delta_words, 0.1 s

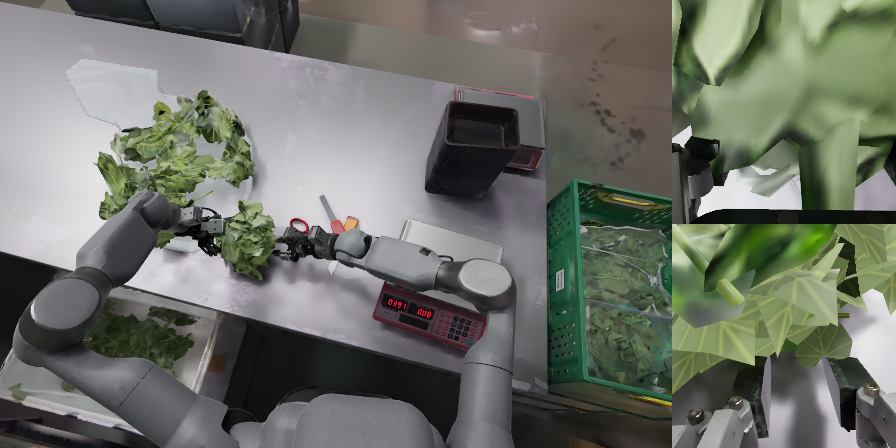R -202 1050 432, -83 51 22, 25 0 97, 35. L -336 1046 450, 41 91 13, 3 13 -99, 71. Camera 1076, 0 90 44, 100 0 0

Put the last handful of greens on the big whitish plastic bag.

R left 6 up 14 tipleft 1 close 1 L right 9 up 10 near 4 cw 1 tipright 1 close 1
